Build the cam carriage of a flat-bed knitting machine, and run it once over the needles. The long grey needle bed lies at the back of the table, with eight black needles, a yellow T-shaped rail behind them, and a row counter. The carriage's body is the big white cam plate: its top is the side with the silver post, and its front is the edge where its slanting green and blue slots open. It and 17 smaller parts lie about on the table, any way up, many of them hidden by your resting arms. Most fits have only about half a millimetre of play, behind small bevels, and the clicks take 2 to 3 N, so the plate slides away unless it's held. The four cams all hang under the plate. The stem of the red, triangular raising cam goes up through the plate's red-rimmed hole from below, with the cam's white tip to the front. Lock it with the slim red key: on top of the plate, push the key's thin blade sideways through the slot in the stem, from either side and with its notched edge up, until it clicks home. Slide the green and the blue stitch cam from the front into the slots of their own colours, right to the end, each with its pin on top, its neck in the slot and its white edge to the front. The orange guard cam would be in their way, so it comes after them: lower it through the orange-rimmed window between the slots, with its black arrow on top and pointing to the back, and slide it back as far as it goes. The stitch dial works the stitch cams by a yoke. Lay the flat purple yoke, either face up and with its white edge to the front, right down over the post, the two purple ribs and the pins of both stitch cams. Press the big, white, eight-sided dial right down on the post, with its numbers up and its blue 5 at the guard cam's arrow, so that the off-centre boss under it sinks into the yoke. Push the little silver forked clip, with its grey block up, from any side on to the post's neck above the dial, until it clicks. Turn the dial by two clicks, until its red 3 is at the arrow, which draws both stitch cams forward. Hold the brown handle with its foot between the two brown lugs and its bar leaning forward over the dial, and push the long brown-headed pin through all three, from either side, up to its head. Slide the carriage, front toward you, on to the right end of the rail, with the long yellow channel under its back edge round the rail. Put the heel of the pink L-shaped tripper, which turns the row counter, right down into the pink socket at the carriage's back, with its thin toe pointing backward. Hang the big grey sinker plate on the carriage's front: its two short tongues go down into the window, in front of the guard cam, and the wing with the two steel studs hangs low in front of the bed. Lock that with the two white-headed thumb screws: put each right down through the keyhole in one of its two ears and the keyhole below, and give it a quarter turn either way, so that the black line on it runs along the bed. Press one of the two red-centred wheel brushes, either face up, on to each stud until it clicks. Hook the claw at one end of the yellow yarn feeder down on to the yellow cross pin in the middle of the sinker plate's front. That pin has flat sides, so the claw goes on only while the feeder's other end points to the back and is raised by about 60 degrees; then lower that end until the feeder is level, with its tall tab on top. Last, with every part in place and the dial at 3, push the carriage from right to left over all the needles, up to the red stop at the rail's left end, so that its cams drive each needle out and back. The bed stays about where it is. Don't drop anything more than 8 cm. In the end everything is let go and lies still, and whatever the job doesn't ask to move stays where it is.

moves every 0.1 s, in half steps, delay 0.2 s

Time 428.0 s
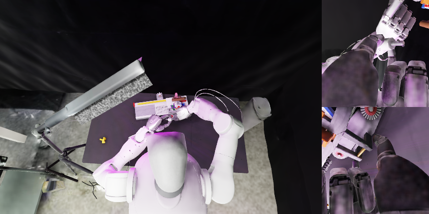C566 R540816367494597525599502515057e587712317 L519785351588539529496446584017e422773262

hold
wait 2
R500496492496506506500e512500497
R501486476485522521500e541504484
R502468464476538539500e572508470
R504454466473544549500e586510459
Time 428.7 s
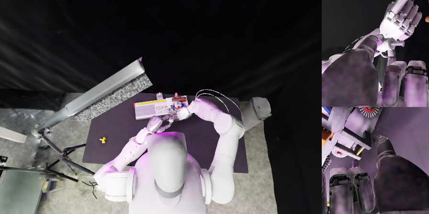C566 R539815365491597522599507510057e590712316 L520783349588536529495445583017e423775260

R505448476478542545500e578510456
R507462488486528529500e552506469
R504484498493510512500e519502487
R500496500
hold
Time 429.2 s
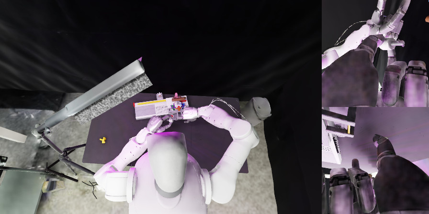C566 R540805359464592511589538476057e606714308 L520783349588536529495445583017e423775260

hold
hold
R498496502500504502500e504500498
R494490506496514508500e510504493
R491480512489526515500e519510485
R489470517483538523500e529514478
